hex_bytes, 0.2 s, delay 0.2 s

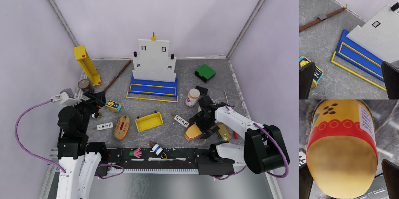R 250 832 245, -1 100 -2, 56 -1 -83, 84. L -275 575 341, -3 14 99, 82 -56 11, 84. Camera 857, -3 87 49, 100 3 0

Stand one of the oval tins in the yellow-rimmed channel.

7F38027FE7FA80D800000800800800800800800000
